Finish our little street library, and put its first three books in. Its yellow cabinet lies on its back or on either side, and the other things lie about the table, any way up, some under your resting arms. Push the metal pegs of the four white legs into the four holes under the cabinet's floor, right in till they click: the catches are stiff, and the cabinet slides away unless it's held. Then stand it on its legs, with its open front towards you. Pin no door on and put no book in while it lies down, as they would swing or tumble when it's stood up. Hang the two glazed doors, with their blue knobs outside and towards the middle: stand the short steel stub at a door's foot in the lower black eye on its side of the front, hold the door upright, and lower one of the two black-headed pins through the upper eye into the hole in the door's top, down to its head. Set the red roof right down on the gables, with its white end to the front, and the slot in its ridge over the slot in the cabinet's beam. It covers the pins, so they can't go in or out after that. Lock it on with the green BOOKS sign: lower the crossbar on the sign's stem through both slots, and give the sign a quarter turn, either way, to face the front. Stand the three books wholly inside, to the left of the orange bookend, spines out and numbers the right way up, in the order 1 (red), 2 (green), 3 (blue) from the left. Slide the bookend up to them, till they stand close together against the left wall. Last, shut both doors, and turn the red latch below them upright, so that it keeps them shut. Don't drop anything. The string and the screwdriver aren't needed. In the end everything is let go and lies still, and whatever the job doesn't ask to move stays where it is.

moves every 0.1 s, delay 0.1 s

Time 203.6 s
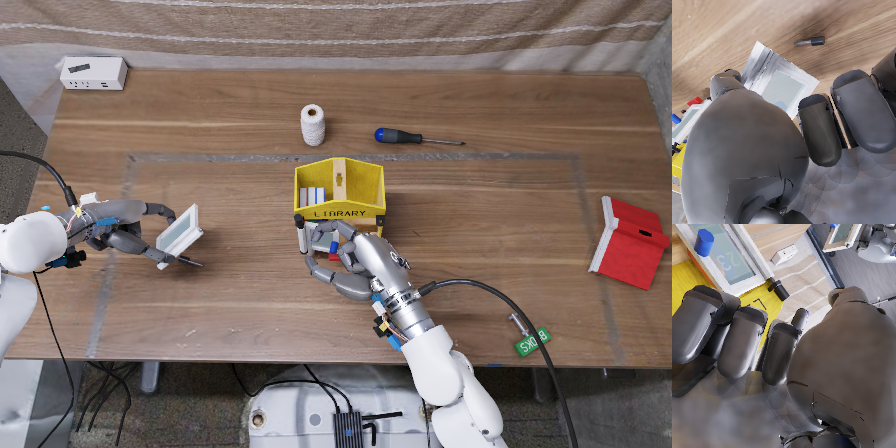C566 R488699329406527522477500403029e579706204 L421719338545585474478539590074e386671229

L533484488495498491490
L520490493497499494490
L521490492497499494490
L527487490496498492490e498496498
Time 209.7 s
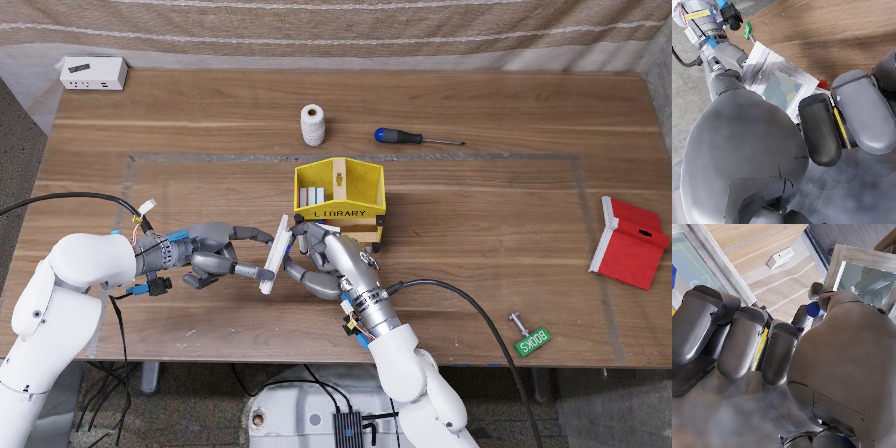C566 R476703331406525523476499403012e571708209 L469699320582544463496568573074e390678229

L500500500500500499523
L500500500500500500519
hold
hold
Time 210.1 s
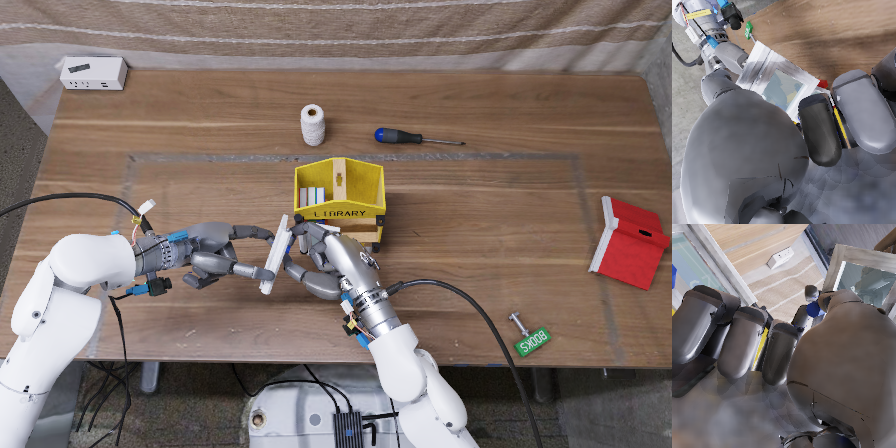C566 R476703331406525523476499403012e572708208 L469699320582544463496568573090e390677229

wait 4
R511505498497500507491 L489495506
R523510497493500515491 L478491511501501501500
R532518498491501516491 L472495517504502503500
R533518498491501515491 L472502517507504505500
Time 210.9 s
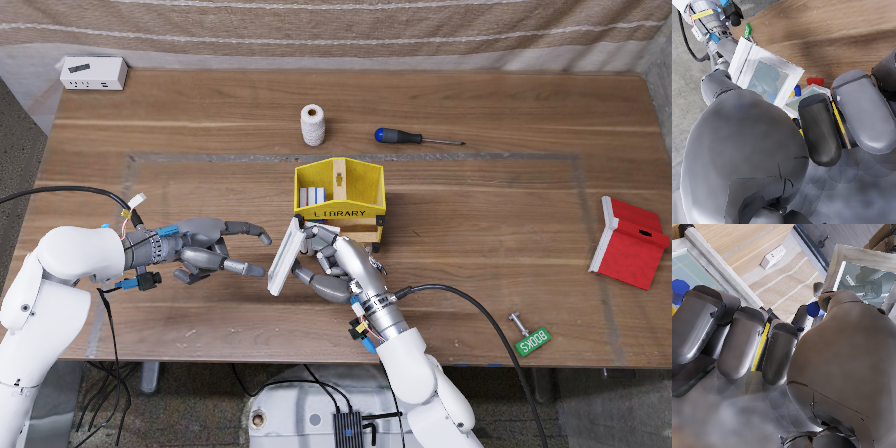C566 R482705330403510520478486403012e573707205 L463697323580547462497567575090e389675230

R532518496491500515491 L474513515509506507500
R531518495491500516491 L475520514510507508500
R530519495491499515491 L476525512511508508500e495491499
R529520494491499515491 L476526512512509509500e495491499
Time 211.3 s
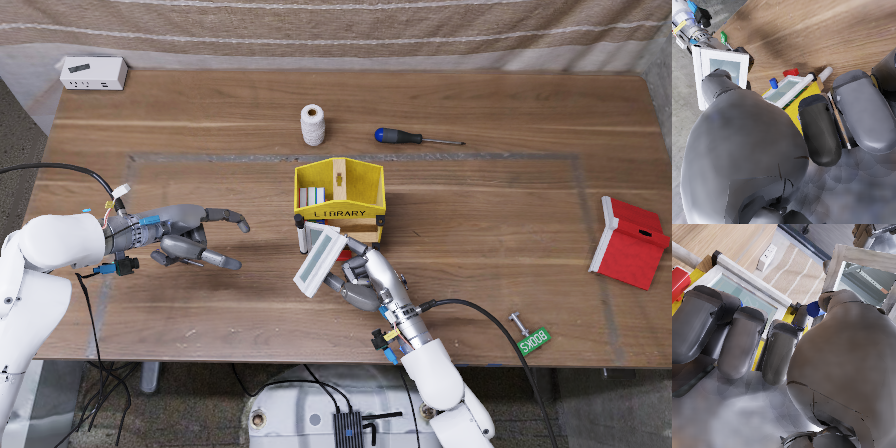C566 R493711328402489519485468406012e575706201 L453703329570561462498554584090e387673231

R526519496490498514491 L475529512512509510500
R521520497489496513491 L477529512512509509500
R515517500488494511491 L477527512512508509500
R512516503487494510491 L477527512512508509500
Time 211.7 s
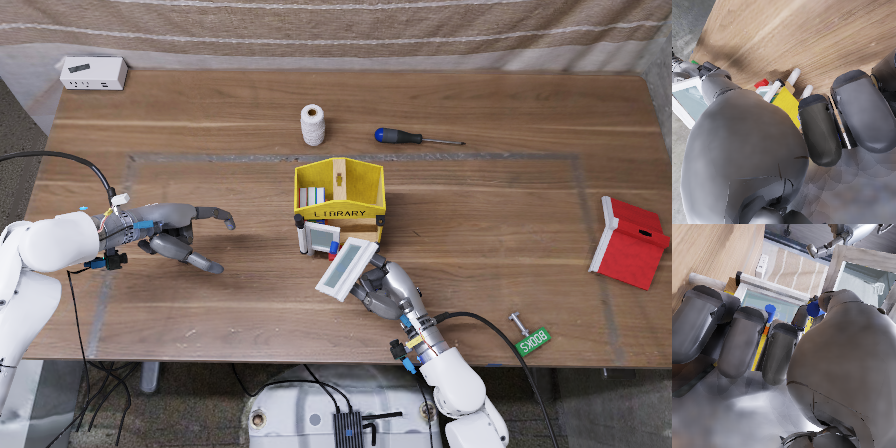C566 R501718326405473516499451413012e577705201 L443714333555577467503538592090e387671231

R507514505487493509491 L477526512512509509500
R504513506487492509491 L477526512512509509500
R503511506487491508491 L477526513512509509500
R503510505486491507491e514500519 L478526513512509509500
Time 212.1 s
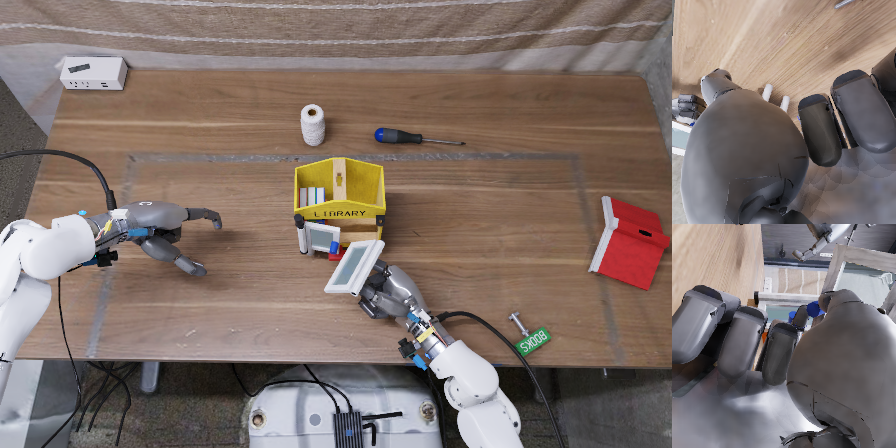C566 R502724327408463512516435426012e580705205 L433725338538589475511522597090e387672233

R502508505486491507491 L479526513513508508500
R500507504486492507491 L479526512513509508500
R500505504486495507491 L480527510511508508500
R501503503485497507491 L482527511510507507500
